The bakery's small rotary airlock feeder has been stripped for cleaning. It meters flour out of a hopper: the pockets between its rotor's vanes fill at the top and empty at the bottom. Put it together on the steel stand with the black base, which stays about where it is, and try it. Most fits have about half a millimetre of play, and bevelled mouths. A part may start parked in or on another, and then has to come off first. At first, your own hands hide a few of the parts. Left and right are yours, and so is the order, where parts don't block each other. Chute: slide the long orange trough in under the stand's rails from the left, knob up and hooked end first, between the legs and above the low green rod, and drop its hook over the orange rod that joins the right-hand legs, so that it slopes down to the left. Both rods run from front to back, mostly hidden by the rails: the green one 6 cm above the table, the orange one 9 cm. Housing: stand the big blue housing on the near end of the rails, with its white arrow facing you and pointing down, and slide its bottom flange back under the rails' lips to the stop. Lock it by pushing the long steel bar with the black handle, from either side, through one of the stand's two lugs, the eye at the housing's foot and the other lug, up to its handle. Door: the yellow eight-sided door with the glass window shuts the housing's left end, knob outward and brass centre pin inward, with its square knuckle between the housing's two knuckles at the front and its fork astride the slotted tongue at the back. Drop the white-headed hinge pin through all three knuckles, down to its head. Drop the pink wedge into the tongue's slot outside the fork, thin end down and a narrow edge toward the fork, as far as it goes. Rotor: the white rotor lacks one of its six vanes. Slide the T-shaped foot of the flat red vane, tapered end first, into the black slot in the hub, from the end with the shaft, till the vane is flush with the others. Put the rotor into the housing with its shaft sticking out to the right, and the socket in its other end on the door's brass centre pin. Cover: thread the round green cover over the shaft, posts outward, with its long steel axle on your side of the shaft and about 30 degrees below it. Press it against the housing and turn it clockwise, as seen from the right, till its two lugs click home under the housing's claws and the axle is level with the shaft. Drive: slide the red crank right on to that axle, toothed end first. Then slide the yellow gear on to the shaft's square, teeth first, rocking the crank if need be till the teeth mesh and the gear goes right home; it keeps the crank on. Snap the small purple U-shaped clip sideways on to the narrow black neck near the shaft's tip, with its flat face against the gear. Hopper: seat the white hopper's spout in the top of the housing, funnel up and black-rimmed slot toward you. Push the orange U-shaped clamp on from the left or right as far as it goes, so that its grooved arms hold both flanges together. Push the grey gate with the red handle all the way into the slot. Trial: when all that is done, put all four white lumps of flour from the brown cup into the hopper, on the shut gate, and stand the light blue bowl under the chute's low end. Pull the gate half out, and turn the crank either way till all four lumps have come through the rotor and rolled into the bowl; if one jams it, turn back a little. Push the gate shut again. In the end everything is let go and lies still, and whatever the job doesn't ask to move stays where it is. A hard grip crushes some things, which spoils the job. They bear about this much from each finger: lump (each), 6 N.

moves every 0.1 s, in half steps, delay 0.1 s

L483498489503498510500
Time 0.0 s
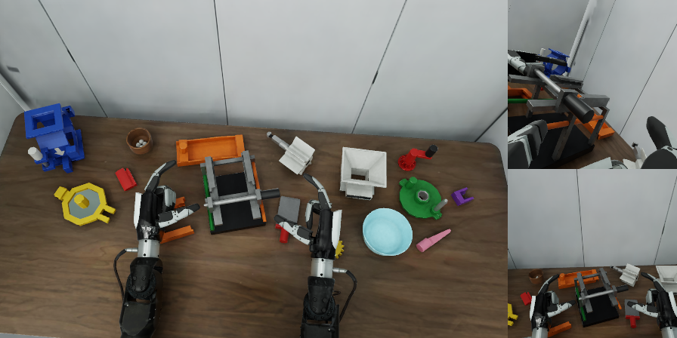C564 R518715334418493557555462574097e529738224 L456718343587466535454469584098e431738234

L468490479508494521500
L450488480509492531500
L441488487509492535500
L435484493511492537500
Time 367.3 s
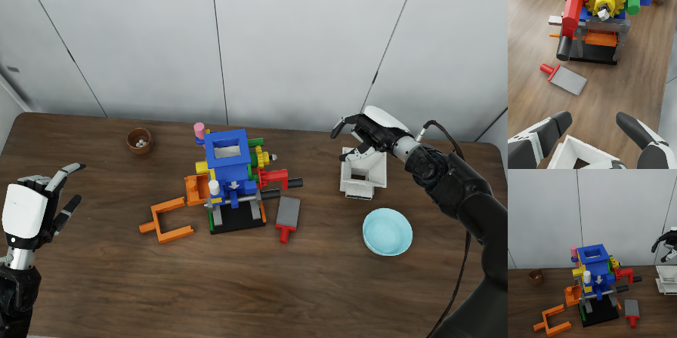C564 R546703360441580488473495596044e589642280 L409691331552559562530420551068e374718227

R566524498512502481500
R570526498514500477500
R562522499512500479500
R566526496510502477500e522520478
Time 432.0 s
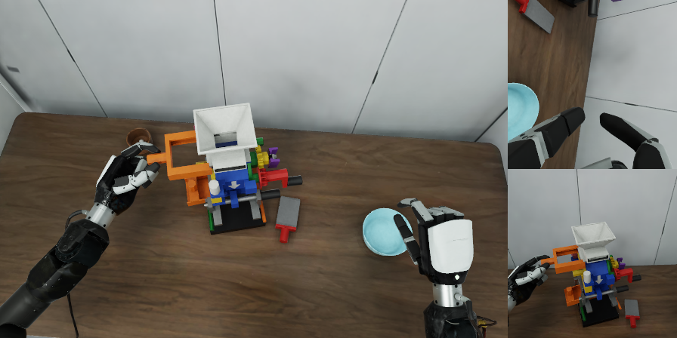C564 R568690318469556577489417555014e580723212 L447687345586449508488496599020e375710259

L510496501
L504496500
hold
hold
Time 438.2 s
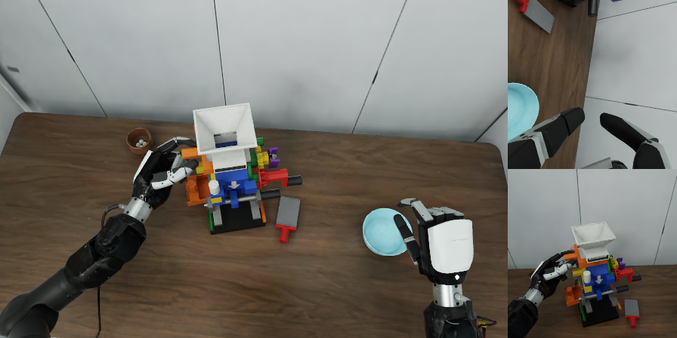C564 R568690318469556577489417555014e580723212 L465688347586449506490494599028e386714269

L474510502
L476508500
L476510502
L476510502
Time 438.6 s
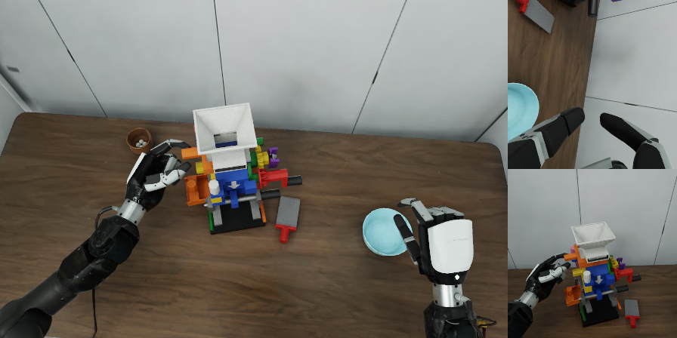C564 R568690318469556577489417555014e580723212 L461690347586450506489494599028e384713267

L478508502
L478508502
L478508502
L482506502
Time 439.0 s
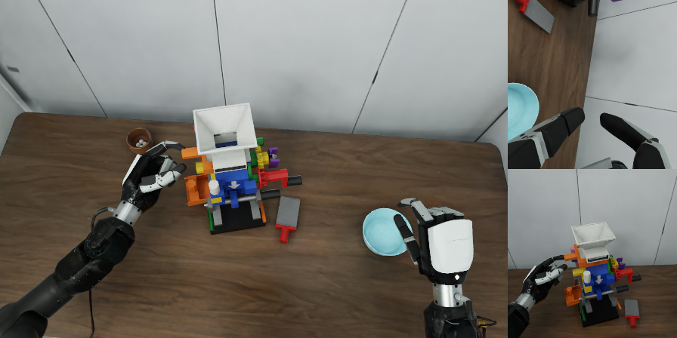C564 R568690318469556577489417555014e580723212 L459691347586450506489494599028e382713265

L488502501
L492500501
L492498501
L492498501
L492498501
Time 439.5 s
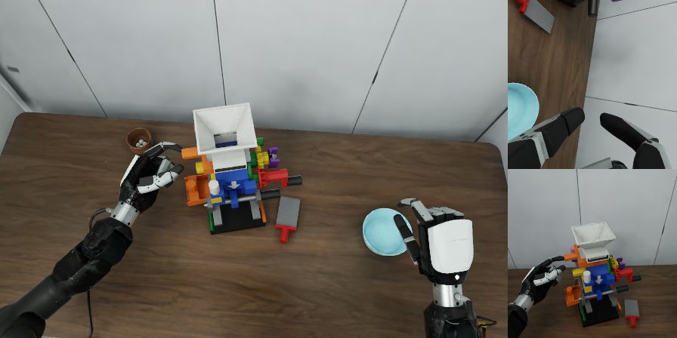C564 R568690318469556577489417555014e580723212 L457692347586450507489495599028e381713264

L496500500
hold
hold
hold
R479504488505500486520 L489488487511496507500
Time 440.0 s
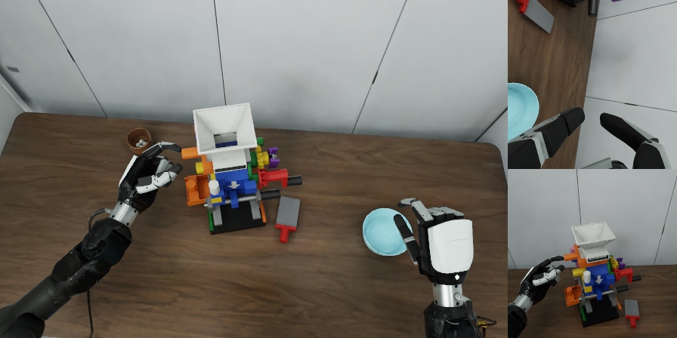C564 R568690318469556577489417555014e580724212 L457692347586449507488495599028e381713264

R458508475509498469520 L478476472523492514500
R442518477513496465511 L470474472530488520500
R439528485511496465505e494500478 L466480481528486520500
R439536489509496467500e500496480 L467484485528486522500
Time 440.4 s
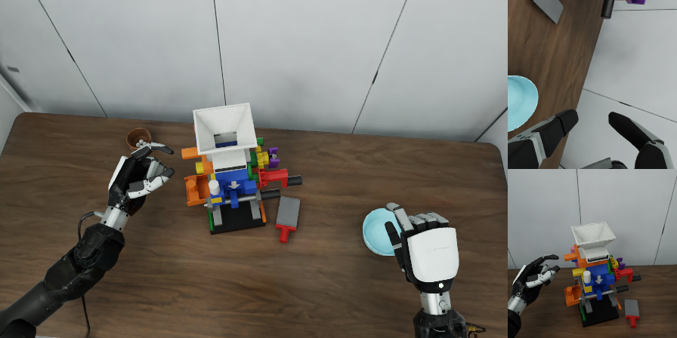C564 R561693315482556581472418550030e578724209 L453688343590457505484478596028e378712261

R441540489507496465500 L467484485528488524500
R443542487507496465500 L467488485526488524500
R443540485509496467500 L467490485524486526500e482494473
R438542481509492467500e498496482 L469494487524484526500e484498473
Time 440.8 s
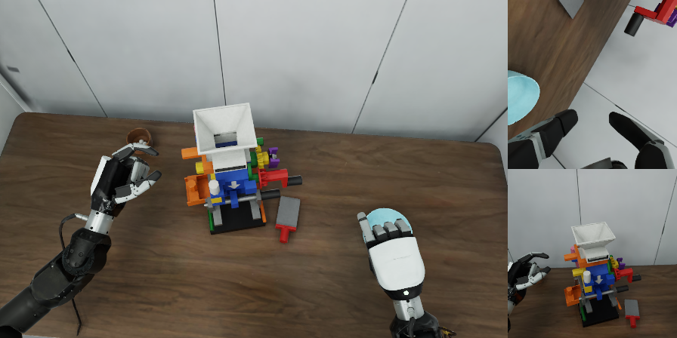C564 R551700313496554584450426545031e577725206 L447684340596472506482456588028e373709257

R438542477509490467500e508490481 L469496487522484526500
R440546475507488467500 L469502489518486529500
R442548477505488469500 L469500489520486528500
R461534485502492482500 L479500492514490519500e490496481
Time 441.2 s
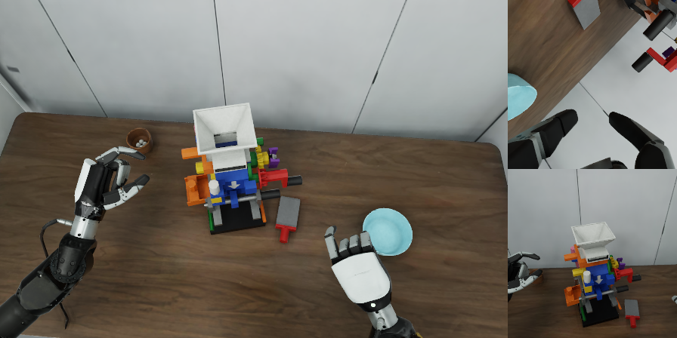C564 R540709310504548588431438537031e576724203 L441683337599489512484439578028e369707253

R463538489500490482500e510494501 L481502492509490517500e492498481
R459550491504488474500e515492509 L477504492514486525500
R465542493502488480500 L481506494510490519500
R468544503500488480500 L478506496510488519500
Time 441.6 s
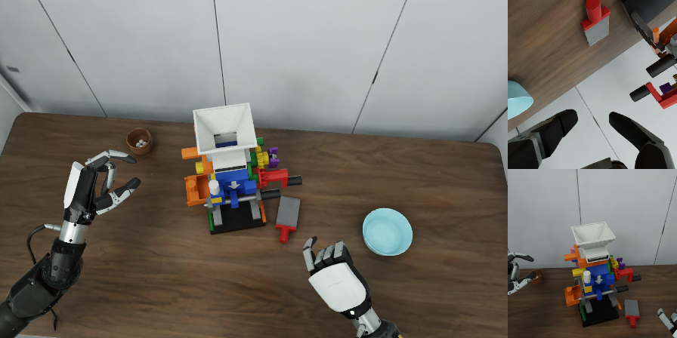C564 R532717307505546589420449531031e577724203 L437683335598501518488430571028e367706249

R469552509504488474500 L475508494512486525500
R473544508502490480500 L480506496510490519500
R473548510502492480500 L478508496508488521500
R467556517504490472500 L474510496512484527500
